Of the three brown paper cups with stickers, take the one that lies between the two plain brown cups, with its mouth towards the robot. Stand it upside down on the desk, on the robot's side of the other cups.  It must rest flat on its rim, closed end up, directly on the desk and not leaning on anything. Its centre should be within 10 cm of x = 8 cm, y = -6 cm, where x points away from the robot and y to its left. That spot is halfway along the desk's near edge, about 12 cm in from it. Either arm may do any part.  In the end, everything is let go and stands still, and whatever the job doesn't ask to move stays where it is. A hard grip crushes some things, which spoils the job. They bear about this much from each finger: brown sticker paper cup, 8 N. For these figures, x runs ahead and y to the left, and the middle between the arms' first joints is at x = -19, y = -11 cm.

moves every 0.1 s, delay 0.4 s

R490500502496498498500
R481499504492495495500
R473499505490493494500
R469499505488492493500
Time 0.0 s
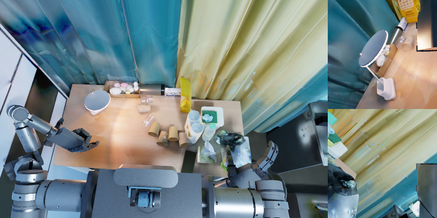C567 R605765306505537593400501505162e603761232 L385766337503538593595527486168e355745289

R463499507486490492493
R460500508484489491493e507498495
R458501509483489490490e506498494
R459502509482489490492
R459502509482488490490
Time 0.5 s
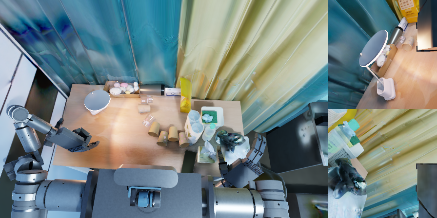C567 R594766308501552585401510495162e606760233 L385766337503538593595526486168e355745289

R460502510482489490492
R461503510482489491490
R462504510482489491492
R462506511482489490490
R461506511482489491492
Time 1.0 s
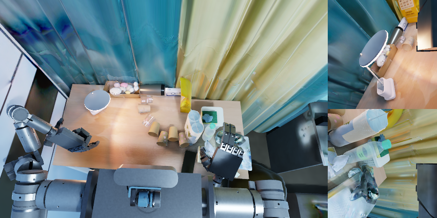C567 R568768314499582557410524464143e609759231 L385766337503538593595526486168e355745289

R461508512482489491490
R462509512482489491492
R461511512481489491490
R461513513481489491492
R460516514482490491492
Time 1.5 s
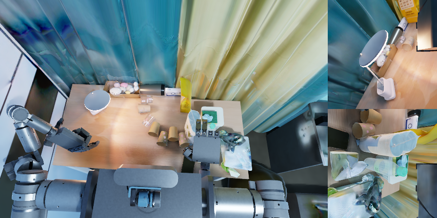C567 R547773320508597523426522436124e602761234 L385766337503538593595526486168e355745289

R460519514481490491493
R460526515481490491500
R460532516482490492500e469483550
R468537515486492493500e482483550
R476537517490494493500
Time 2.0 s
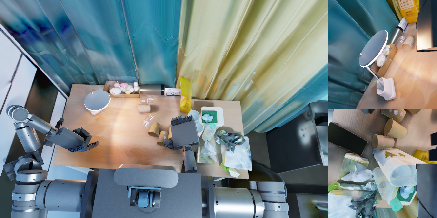C567 R526782327527596490446507416108e582760244 L385766337503538593595526486168e355745289

R486536513493496495500
R491531509496498498500
R496527506e502493518
R500522504e505495516
R502510505
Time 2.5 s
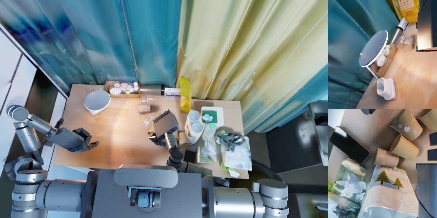C567 R509802335543585470460488409107e568752264 L385766337503538593595526486168e355745289

R501501502
hold
hold
hold
hold
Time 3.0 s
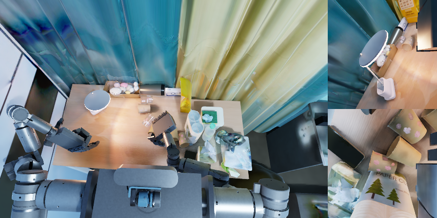C567 R508814337545583468461486409107e568750270 L385766337503538593595526486168e355745289

R499506503500501501500
R499513505500501503500
R499518506500501503500
R500522507499502502500e499495509
R500523506499502502500e497494509
R502522508501501501500
R502519505
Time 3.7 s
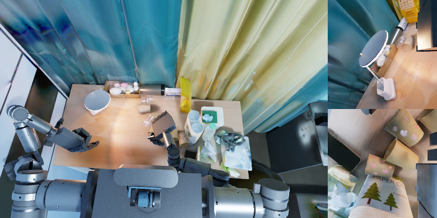C567 R507817338541585468461485409107e568749271 L385766337503538593595526486168e355745289

R501515504
R500511503500501500495
R502509502500501500495
R502504503500500500493e500498504
R501500504501500500493e502498506
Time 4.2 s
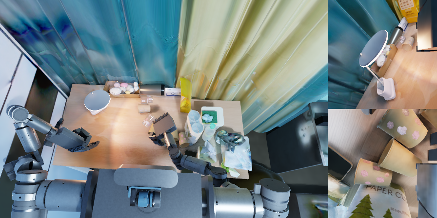C567 R507829341538586466459483411107e565747273 L385766337503538593595526486168e355745289

R500500502501500500493
R501500501500500499493
R500500500500500500493
R499500500500500500493
R500500500500500500493
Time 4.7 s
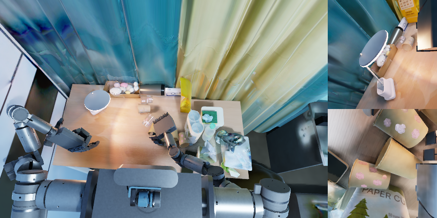C567 R507832342537586466458483411096e563745273 L385766337503538593595526486168e355745289

R500499500500500500493
R500500500500500500495
hold
hold
hold
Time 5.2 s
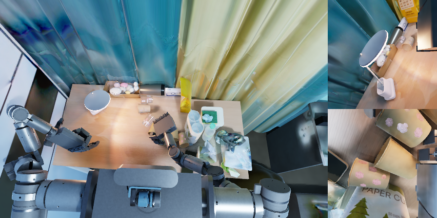C567 R507832342538586466458483411084e563745273 L385766337503538593595526486168e355745289

R500496499
R500493498
R499490495
R498488493
R497486489e514503509
R497484486e514503509
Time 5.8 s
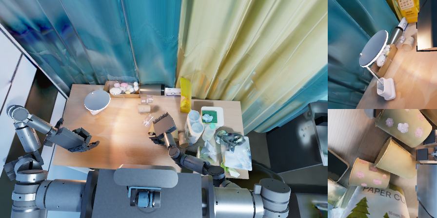C567 R507830342538586466459483411082e564745274 L385766337503538593595526486168e355745289

R498485486
R497486485
R498493491
R499499498
hold
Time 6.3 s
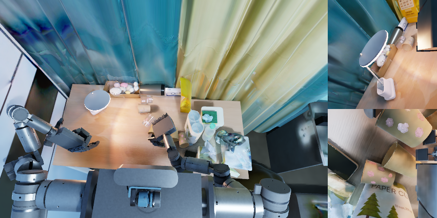C567 R506823337538586467459484410082e570747276 L385766337503538593595526486168e355745289

hold
hold
R498496490499496500500
R496493480499493500500
R494494478499489500500
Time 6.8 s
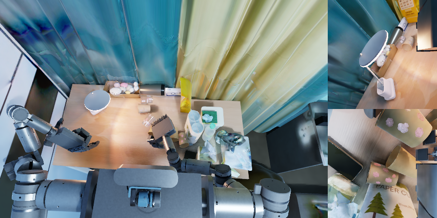C567 R505820334538586467459484410082e572748276 L385766337503538593595526486168e355745289

R494494478499486500500 Le484492493
R493496482499485500500 Le481490491
R491498484498483500500 L498501499
R491499487498480500500e513495516
R490500490499478499500e511491519
R491502494499478499500 Le484491492
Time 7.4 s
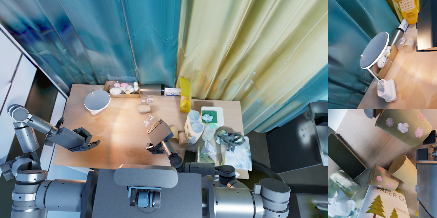C567 R502817324544586473477482404082e578750276 L386766338503537593596526486168e352743288

R489503494498478500500 Le484490492
R490505496499480499500 L499501498
R490506497499481499500
R492507498499483499500
R492508497500485500500
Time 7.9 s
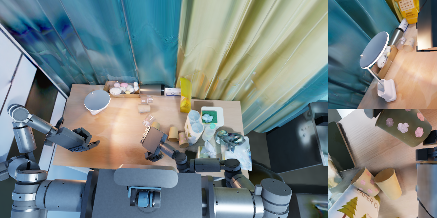C567 R496817317552585490516478404082e583747283 L385766338504537593595526486168e349742286

R493514497500488500500 Le491494496
R493519496499490499500 Le492494496
R495518497500494499500 L505508497497496498482
R498516499500497500500 L511515496495492495482
R499513499 L516520494493490492484
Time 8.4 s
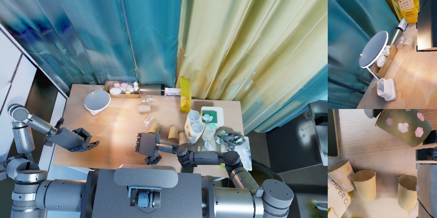C567 R491821315553584505545476414082e582741290 L385766337503537593595526486168e347741286

R500509500 L518523492491488491489
R500505499500501500515 L522525491489486490486
R501502499500500500515 L525527490488484489489
R501500498500500500517 L527527489488483488485
R501500498500500500512 L528527489487482487488
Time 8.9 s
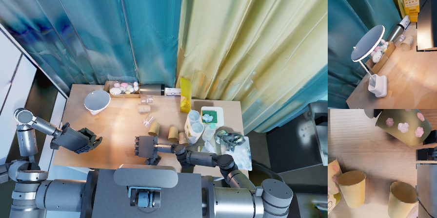C567 R489830315553584510554475420082e575743286 L390773335495546589598518496141e350745281

R502489499 L529525489487482487486
R503479500 L529524489487482488488
R509468500 L530523490487482487485
R517462501 L530522491487482487488
R527459501501501500500 L530521491487482488491
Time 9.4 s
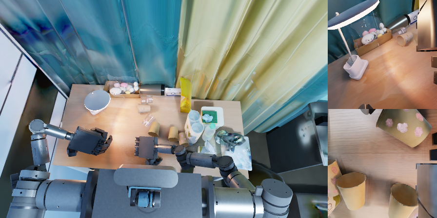C567 R489830313553584510554475420109e577743286 L404787329481568571597500526114e361756271

R537458502501503500500 L531520491488482488494
R544462502500504500500 L532520491487482487500
R548465502500505500500e549476511 L534520491487482487500
R551470502500506500500 L536519492487482488500
R553473502500506500500 L537519492487482487500
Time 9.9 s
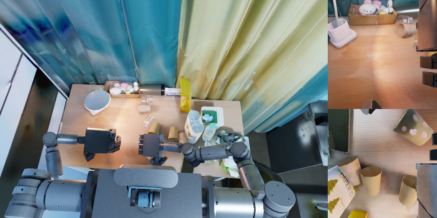C567 R499812313553584509553475419110e592732298 L419800323478588543580491559090e376764258

R553477502500507500500 L540519493487482487500
R552481501500507500500e551498478 L543520494487482488500
R545485500500506500500e544503475 L545519496488483489500
R537488500499506500500 L545518497488484489500
R519494500500504500500 L540516498491488491500
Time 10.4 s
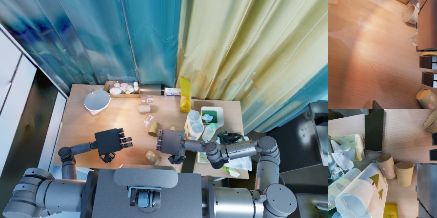C567 R523796312554584504545475414110e616722301 L436810319489598515556494582089e393765246

R505499500 L535513500493491494500
Re501511493 L527510501495493496500
Re500513492 L520508501496495497500e502498499
R498500499 L509505501497497499500e495501498
L501503499
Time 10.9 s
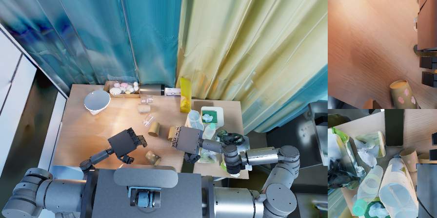C567 R544788312555584499535476410110e635720291 L461821316508599491529506596089e414759240

L498503500
L497503500
L497502500
L497502500
L499502500
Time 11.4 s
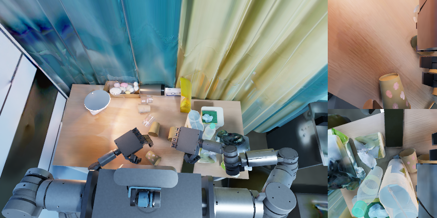C567 R543788312554584499536476410110e635723289 L469823316512598487523510597089e418757240

hold
hold
hold
hold
L505506498
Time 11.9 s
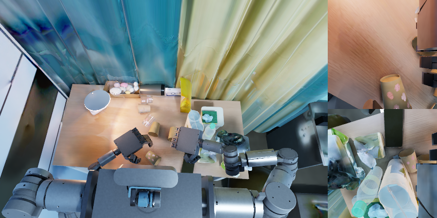C567 R543788312554584499536476410110e635723289 L469823316512598487523510597089e418757240

L509511496
L512516496
L514520496500501499500e494504511
L513522496e491505514
L510524496
L507521498500500500495
L505517500500500499495
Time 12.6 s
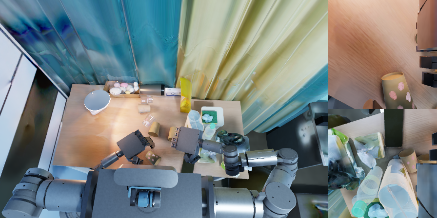C567 R543788312554584499536476410110e635723289 L473829314512598487523510597089e418757243

L503513500499500499493
L501510501500500500493
L501505502500500500493
L502501503499500500493
L501500502500500500493
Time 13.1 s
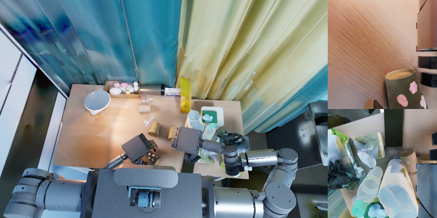C567 R543788312554584499536476410110e635723289 L477839312512598488524509597085e416759252

L500500500500500500493
L500500500500500500493
L500500500500500500493
L500500500500500500493
L500500500500500500495
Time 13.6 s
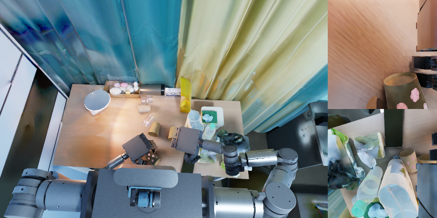C567 R543788312554584499536476410110e635723289 L478842313512598487524510597071e415759256

hold
hold
hold
hold
L500494500502500501500
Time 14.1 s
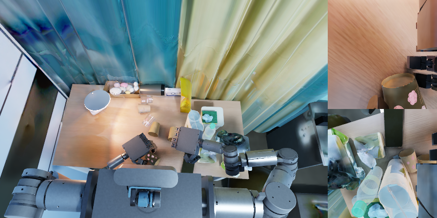C567 R543788312554584499536476410110e635723289 L478842313512598487524510597060e415759255

L500489500504501503500
L502484499508503505500e499499473
L502481499512504507500e497499471
L503481498516506510500
L502482498518506512500
L503484498519507512500
L504486498519507512500
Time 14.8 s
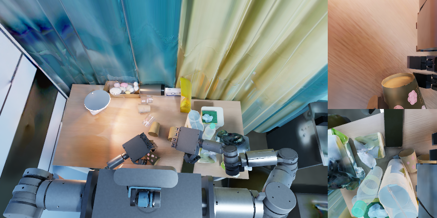C567 R543788312554584499536476410110e635723289 L478836314507600497526502597060e416758248

L503489498519507513500
L503490498520507513500e491499485
L503491498520507512500e490500488
L503492498519508512500
L503494499519507513500
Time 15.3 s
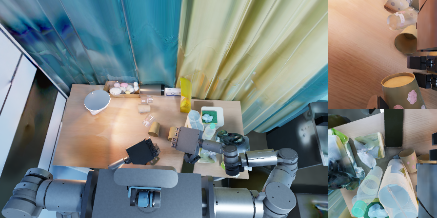C567 R543788312554584499536476410110e635723289 L478828314486593534541474588060e415756236

L503495499520507513500
L502497498520507513500
L502498498519507513500
L503500498519507512500
L502501499519507512500
